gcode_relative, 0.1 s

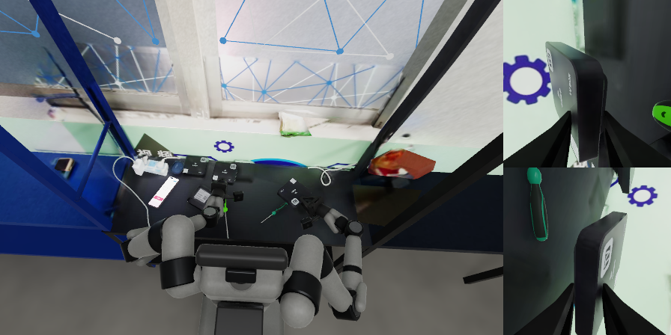R 391 -237 108, 60 69 -40, 29 27 92, 25. L 473 123 84, 88 -9 -46, -46 4 -89, 29. Camera -136 -12 1221, 52 0 -85, 5 -100 2

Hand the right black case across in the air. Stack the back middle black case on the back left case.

T1 G91 G1 X12.0 Y24.8 Z-1.4 A0.2 B-0.2 C2.3 S10.4
T2 G91 G1 X7.1 Y28.1 Z2.6 A0.2 B-0.1 C0.5 S9.3
